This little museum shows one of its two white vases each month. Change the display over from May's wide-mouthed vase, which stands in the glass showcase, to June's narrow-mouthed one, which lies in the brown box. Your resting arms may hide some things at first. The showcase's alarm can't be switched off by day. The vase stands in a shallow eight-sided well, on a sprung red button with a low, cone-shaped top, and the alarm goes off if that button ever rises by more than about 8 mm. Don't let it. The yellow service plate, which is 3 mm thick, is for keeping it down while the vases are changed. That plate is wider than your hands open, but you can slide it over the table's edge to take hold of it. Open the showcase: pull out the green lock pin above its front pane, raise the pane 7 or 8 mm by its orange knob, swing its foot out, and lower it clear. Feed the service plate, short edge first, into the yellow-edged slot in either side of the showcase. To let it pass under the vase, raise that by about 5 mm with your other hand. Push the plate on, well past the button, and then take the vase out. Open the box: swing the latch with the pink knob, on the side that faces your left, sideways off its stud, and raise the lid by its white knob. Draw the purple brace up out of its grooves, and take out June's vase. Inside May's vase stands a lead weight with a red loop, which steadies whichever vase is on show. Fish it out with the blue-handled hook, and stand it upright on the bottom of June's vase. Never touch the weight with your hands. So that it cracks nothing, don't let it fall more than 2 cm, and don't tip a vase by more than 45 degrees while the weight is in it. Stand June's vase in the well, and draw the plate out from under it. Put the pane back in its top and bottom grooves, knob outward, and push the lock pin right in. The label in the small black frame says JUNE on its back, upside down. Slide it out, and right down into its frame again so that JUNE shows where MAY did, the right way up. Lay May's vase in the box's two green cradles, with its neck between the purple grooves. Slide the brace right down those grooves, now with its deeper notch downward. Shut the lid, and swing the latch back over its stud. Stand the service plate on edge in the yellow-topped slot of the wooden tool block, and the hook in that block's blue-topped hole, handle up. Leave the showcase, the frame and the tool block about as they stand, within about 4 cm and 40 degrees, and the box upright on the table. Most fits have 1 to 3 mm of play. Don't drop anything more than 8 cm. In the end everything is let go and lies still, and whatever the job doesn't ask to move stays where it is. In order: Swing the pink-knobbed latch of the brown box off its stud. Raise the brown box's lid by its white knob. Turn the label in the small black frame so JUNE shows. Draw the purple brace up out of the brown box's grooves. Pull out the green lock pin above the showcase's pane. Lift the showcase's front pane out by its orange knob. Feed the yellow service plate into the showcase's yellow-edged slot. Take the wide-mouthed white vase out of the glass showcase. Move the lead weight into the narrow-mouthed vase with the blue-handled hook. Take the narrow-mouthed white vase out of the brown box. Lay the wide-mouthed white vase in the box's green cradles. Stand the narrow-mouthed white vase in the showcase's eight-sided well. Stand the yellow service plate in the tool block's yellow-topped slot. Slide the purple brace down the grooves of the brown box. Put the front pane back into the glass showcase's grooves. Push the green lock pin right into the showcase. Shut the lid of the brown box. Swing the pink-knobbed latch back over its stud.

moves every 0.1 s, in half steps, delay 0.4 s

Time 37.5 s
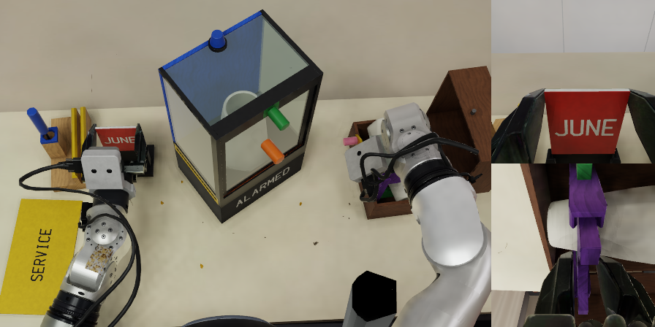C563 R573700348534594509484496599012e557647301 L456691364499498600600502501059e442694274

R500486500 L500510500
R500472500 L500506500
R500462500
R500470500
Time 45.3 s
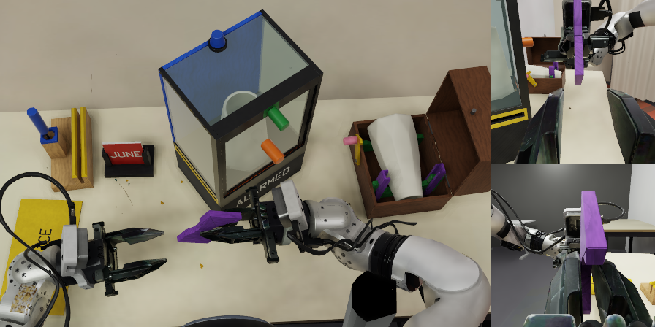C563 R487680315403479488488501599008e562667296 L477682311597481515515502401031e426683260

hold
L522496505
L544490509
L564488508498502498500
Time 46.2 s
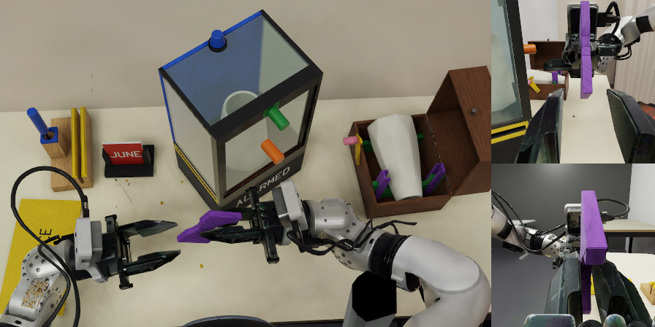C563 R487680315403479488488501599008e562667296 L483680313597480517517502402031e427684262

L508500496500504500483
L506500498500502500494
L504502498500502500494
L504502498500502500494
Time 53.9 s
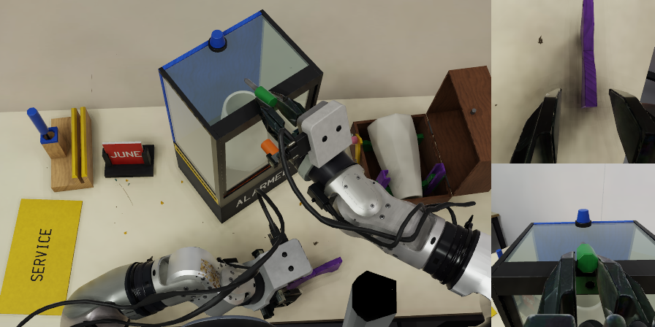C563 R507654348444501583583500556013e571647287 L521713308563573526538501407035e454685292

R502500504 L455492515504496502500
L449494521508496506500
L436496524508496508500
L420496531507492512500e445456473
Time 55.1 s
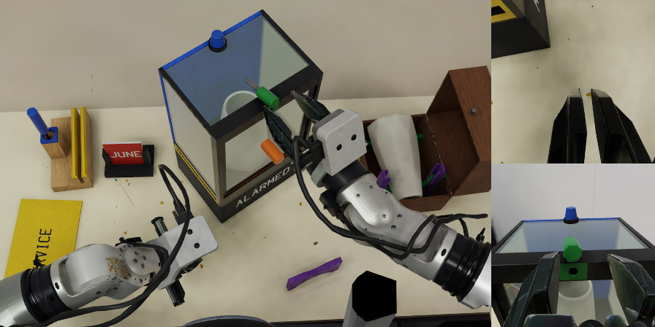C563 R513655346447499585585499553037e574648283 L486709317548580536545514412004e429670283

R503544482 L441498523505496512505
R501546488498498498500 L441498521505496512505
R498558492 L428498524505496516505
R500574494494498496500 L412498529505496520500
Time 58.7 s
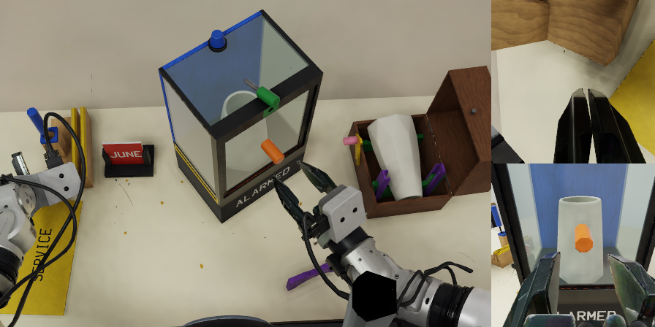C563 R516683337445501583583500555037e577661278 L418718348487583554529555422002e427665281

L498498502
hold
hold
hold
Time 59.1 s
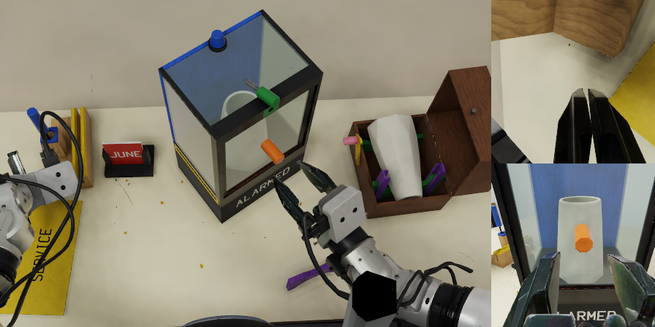C563 R516683337445501583583500555037e576661278 L416717348486583554529556422002e426665281

hold
R489500517 L500512500
R476498533 L500524500
R469500548 L498532500
R473502551 L498538498
R486502535 L496526496
R497502520 L496514496
R502500508500500500463 L503506476
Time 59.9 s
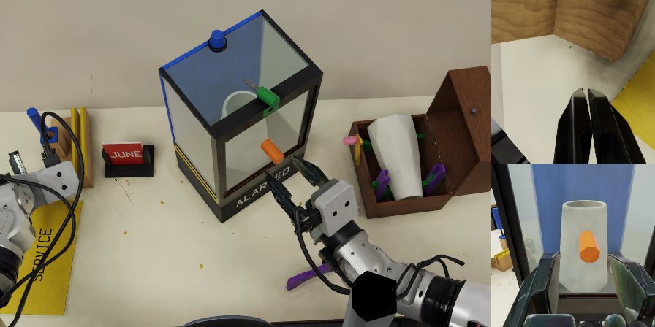C563 R512682340444500583583499556037e575663281 L416719349486582555529557423002e427666282

R500496506500500500463 L510508459
R500494504502500500478 L525508447
R500494504502500502485 L533506450
R500494504502500502485 L531506446
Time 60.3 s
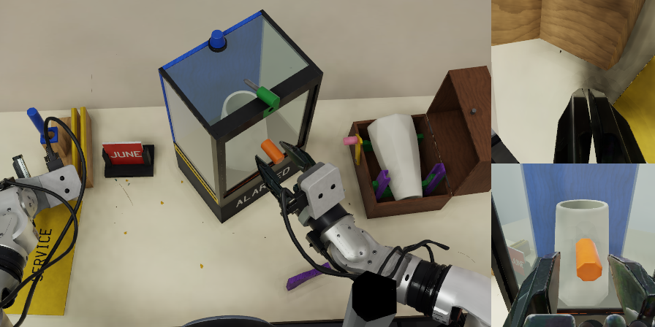C563 R510683345445501583583499555030e572665285 L416722349485582555529557423002e427667282

R500494502500500502485 L531508444496502494500
R498484502 L531510442496502494500
R498472502 L531512442496502496500
R498472502 L532512440496500496500
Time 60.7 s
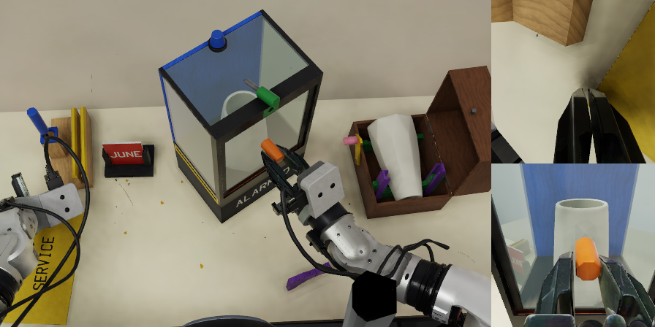C563 R510683345445501583583499555016e572665285 L417722341484581556528558424002e424665276

R498480500 L532512440494500496500
R498490500 L520498465494500496500
R498490500 L510484493494502496500
R500490498500500500490 L502470504
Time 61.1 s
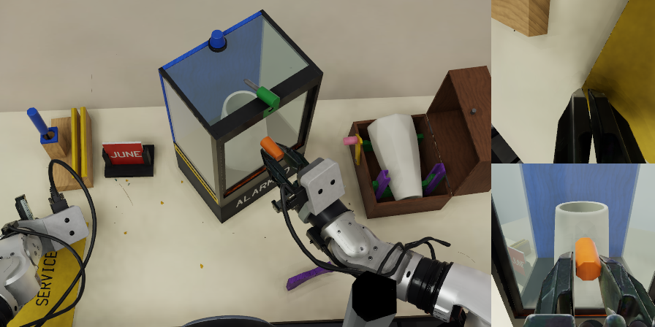C563 R510682346444502583583499556016e572664285 L420721332484581557528559424001e421661270

R500492498500500498490 L498464502
R500492496498500498490 L498470496
R500492496 L506478496
R500492496498498498490 L504482496
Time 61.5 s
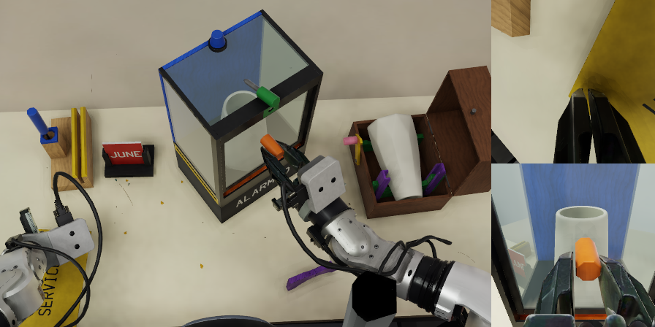C563 R510681346444503583583499556016e573663285 L423720328485582555529557423001e420659267

R500492498 L502484496
R500492498500498498490 L502486496
R500494498 L504488496
R502494494496500496490 L502494496
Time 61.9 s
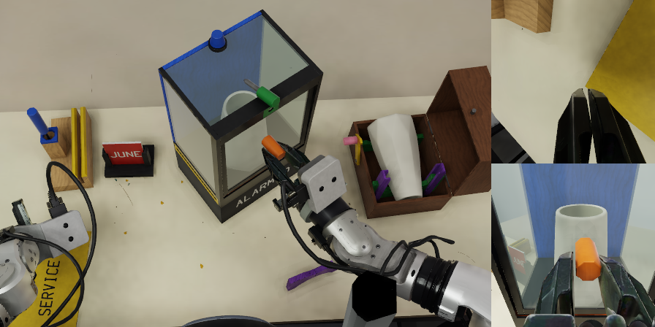C563 R510681345445505583583499555016e573662285 L422714328485582555529557423002e420655266

R504496492490500493490 L502500496
R504496492492500496490 L502502496
R500496496 L502502496
hold
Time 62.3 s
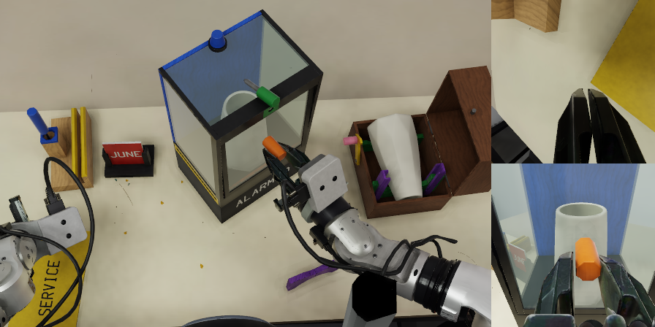C563 R511681345445508583583499556016e573661284 L422711328485582555529557423002e420654266

hold
hold
hold
hold
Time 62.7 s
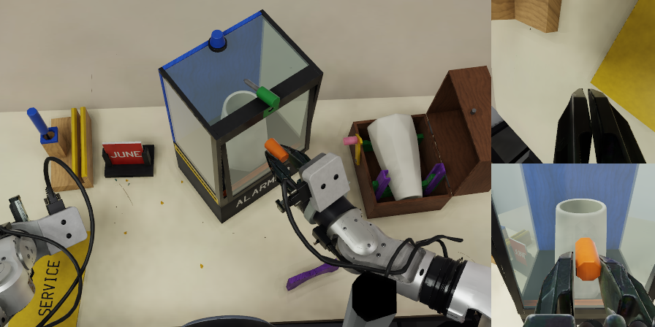C563 R512681343445512583583499556016e574659284 L423711328486582555529557423002e420654266

hold
hold
R500514498 L511518515488506497500
R502532498 L522534531474512495500
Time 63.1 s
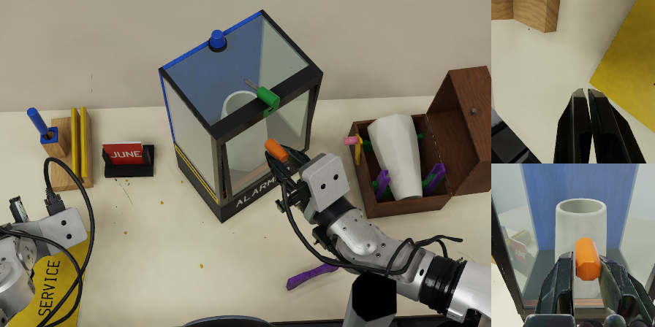C563 R512681343445513583583499556016e574659284 L423711328486583555529556423002e420654266

R504546496502498502490 L522542543468514498500
R506562496 L514548537464514500500
R526558471494500494490 L501546520476508503500
R543542448490498491490 L492542506488504503500
R537524454492498492490 L492526498
R520510465481490489490 L498512500
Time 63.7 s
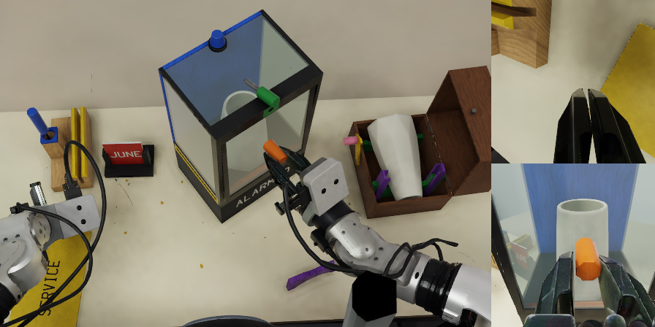C563 R511683343444508583583501556016e574661283 L429716333494590543525543413002e422660273

R518506471467484484490 L500506500
R532512472455484477490 L501506488
R530518468453480479490 L499506476
R536526468453478477490 L502506464
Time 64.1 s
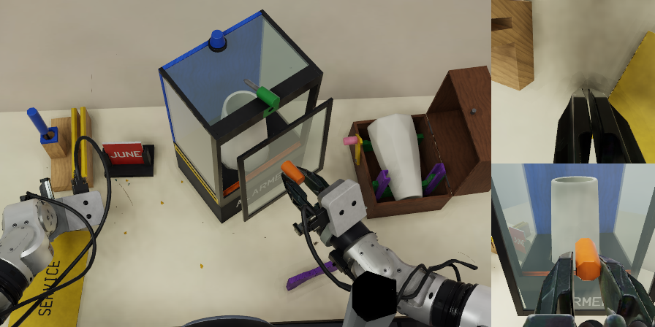C563 R517686337444511582582499557016e577658277 L428722334495593537523537410002e424663278

R544528468455478475490 L506506462
R552532471459480474490 L508506462
R556534471462480472490 L508506462
R562538470464480470490 L509506475
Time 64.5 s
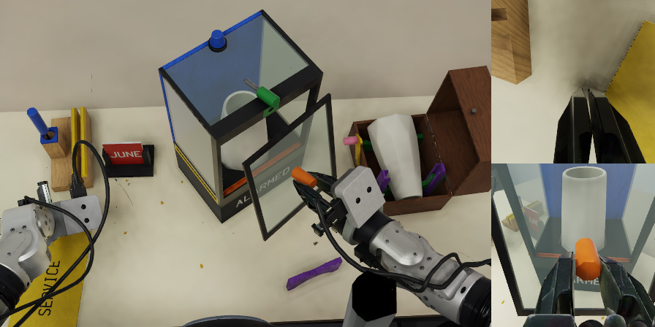C563 R522683332437531571575500567016e578646272 L427722333493592538522538410001e423663276

R568538470468478466490 L509506486
R572542470472478464490 L508484500510508507500
R574544470474478464490 L508464506521514515500
R576548470478480465490 L506454502533516522500
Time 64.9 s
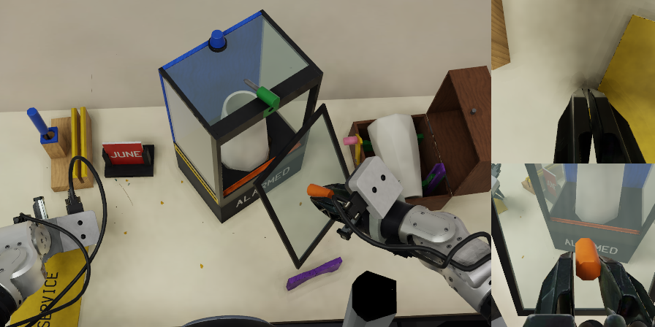C563 R529683326432552552563503578016e577640268 L427722327493592537522538410001e421660272

R576550470480478463490 L504454498537516524500
R578554470484478461490 L507464478539514522534
R580558471484480461490 L508470466541512522534
R582562471486480461490 L509476452539508520520
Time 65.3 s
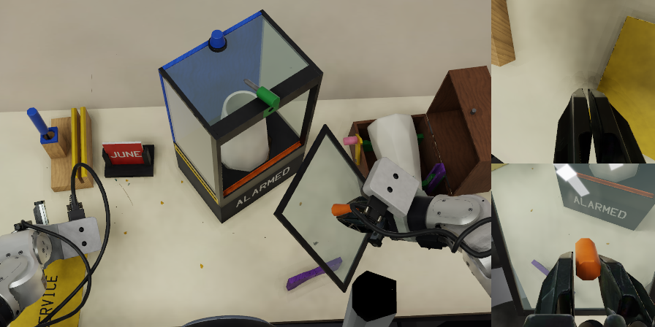C563 R539686321436570533548502588016e577639267 L427719326490589544517545412002e421658269

R582562471488480459490 L511478451539508520500
R582564471490482459490 L510484438539506520500
R582564473492482457490 L508486430539506518500
R577562476492486461490 L509490420535502514500
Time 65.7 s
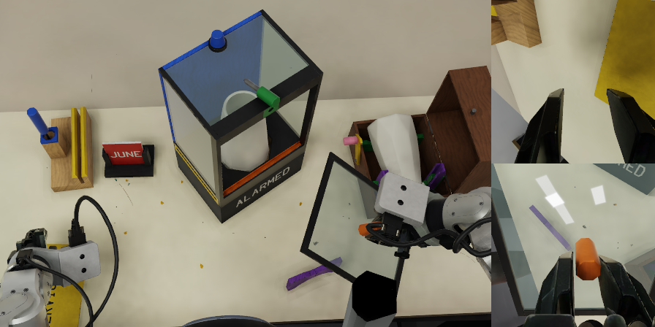C563 R550692317448583519532498595016e577640268 L426713322481574564503566425033e420653263

R573558478492488463490 L509494416531500510500
R565550482492492469490 L511500422526498505500
R563546484494496470490 L511504418522498503500
R561546487494498470490 L513506415520496501500
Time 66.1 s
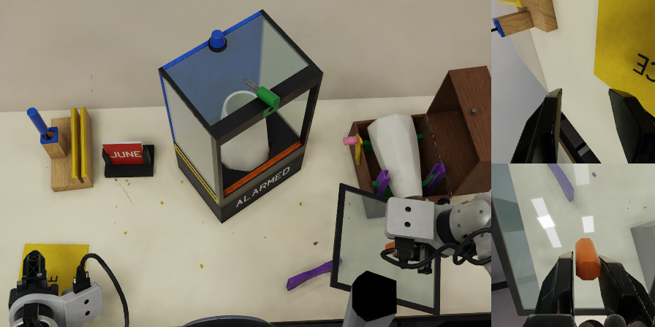C563 R562699315465593512515493599016e577641268 L426709313475553581491582444034e419651259

R563546488494498468490 L511510409518496499500
R553538489493500476490 L508508432512496499500
R551538491491504477490 L509496444520498501500
R548544493491504479490 L515486451530500502500
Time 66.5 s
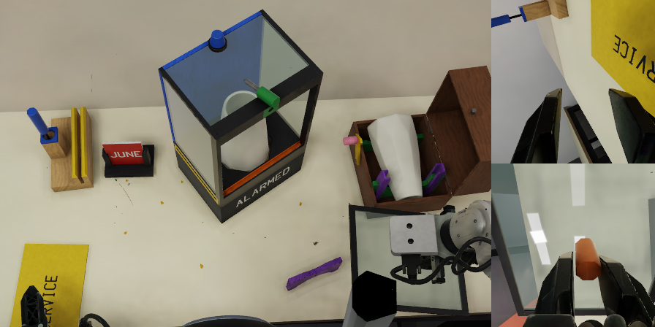C563 R570705314480598508503492600016e578643269 L428708300473536589487591460034e419656256

R552550493491504477490 L514496425528498502500
R549538491493506482490 L513492453522502501500
R537536488493508488490 L520514461524502497500
R529536486492510492490 L526532461523498491500
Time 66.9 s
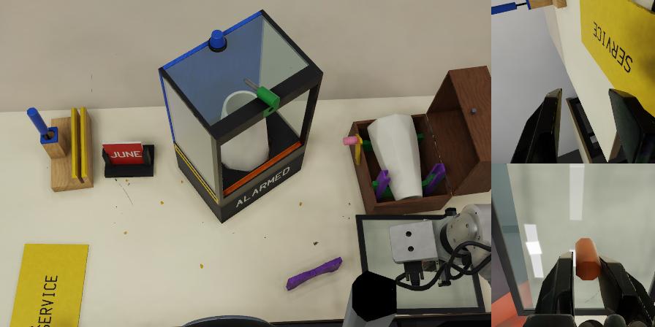C563 R575709315491599507496492600016e578645271 L429710287469528591490594468034e420662246

R525538483492510492490 L529544454521494489500
R527526484494510492534 L528542472513498491500
R527518484494510492535 L525538485507500490500
R527514484492510494527e502510494 L522534493503500490500e533528478
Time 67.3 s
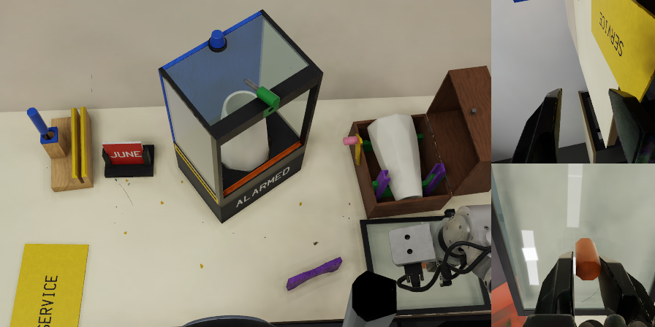C563 R578714316496600507493493600016e578648273 L430710279467511594489598484034e425667233

R527514482492510494508 L521534489499498490500e534520474
R523508489496510494500 L519526491500500492500
R521504491496508494500 L516522493500502494500
R519508485494508494500 L519522491500500492500
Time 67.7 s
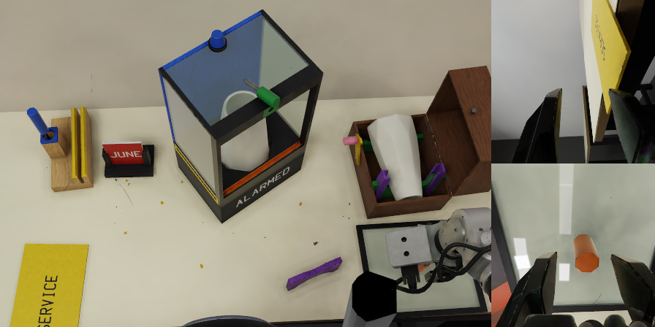C563 R578717316497600507493493600045e578650274 L433716277464501593493600496034e432675226

R513508489496506496500 L519524491498500492500e531514482
R508506492 L521522491498500492500e533512478
R504502496 L517516489498502494500
L515510491496502494500
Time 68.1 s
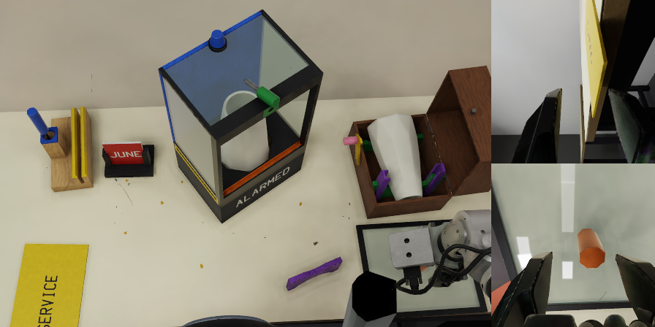C563 R580717316499600506495494600049e578651274 L434719278463499593495600499034e436679224

L515508489494502494500
L517508489494502494500
L517508489496502494500
L517508487496502494500
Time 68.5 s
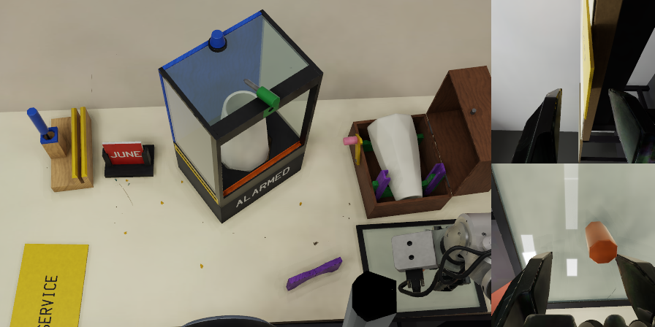C563 R581718314500600504498496600049e578651273 L435721278462498592496600501034e440681222

L515506489496502494500
L508504492
L504502496
hold
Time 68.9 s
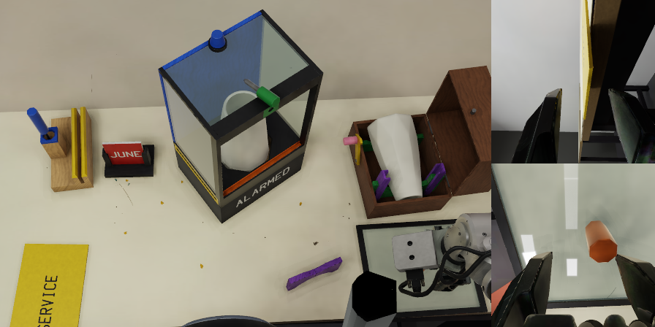C563 R581718314500600504498496600049e578651273 L435722278462498592497600501034e440681222

hold
hold
hold
R490472503500500504500 L495500516500498500500
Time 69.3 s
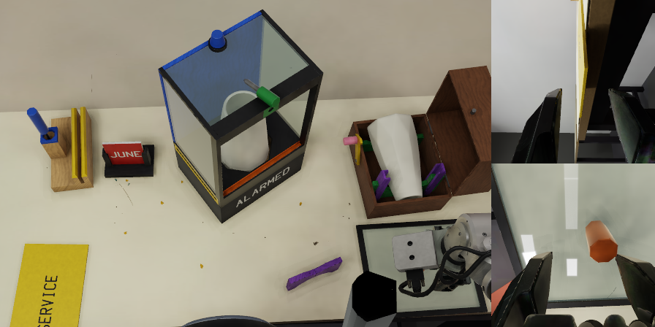C563 R581718314500600504498496600049e578650273 L437722277462500593499600499034e440681222

R482442505500502506500 L492500532498496500500
R474430506502502508500 L490500539498494502500
R449448511503508516500 L484498541e504512506
R431464518507510524500 L478498541e502512508
R421470523506514528500 L477496543
R418472525508514529500 L484496529
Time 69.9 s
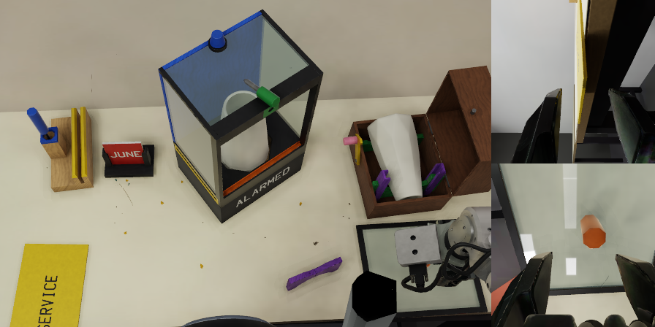C563 R581713315501600505498495600049e578648272 L437723279462501593500600499034e440682222

R416472527510514531500 L491496516
R428476524508514527500 L494496506
R426476526510514529531 L494496506502498502466
R424474530512514531531 L494494506504498500466
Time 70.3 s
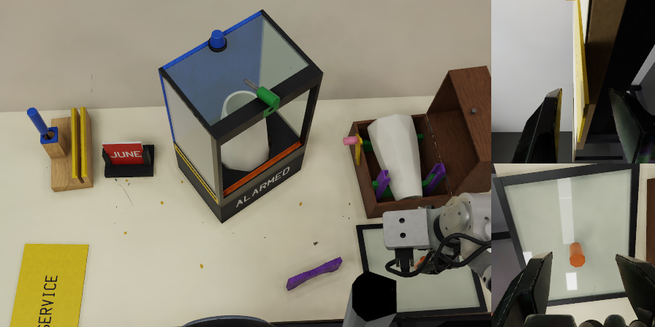C563 R570705318489599509505491600049e578646272 L434723286460503592500600497034e440684224

R434478524511512525518 L494496506502498500480
R434476526512514527500 L496500504
R428474530516516531500
R445480523511510525500
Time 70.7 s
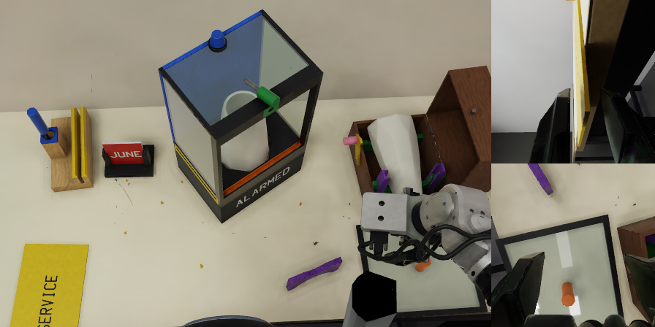C563 R558702322474595517515487598069e578647274 L434723287460502592499600498012e439684224

R447480523512510527500
R442478529516514531500
R432474532520516537500 L504472504500506502498
R432474532520516539500e499534510 L506446508498514502498
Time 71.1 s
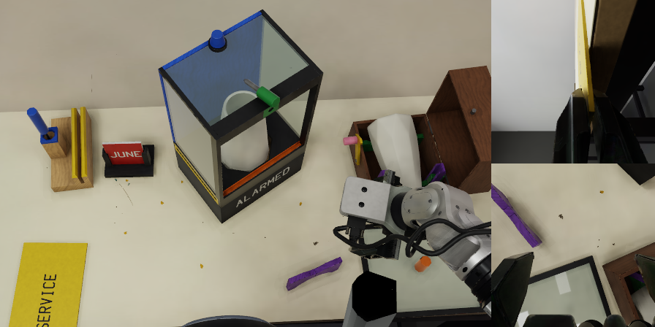C563 R548700326464589526525482595079e577648276 L433722288460501592499600498003e439684225

R438472530520516537500e500536508 L515434517498526504498
R442468531522516537500 L524436529502536502498e460444506
R450464531524516537500 L530444538502542500498
R452468525522516539500 L532448542502544498498
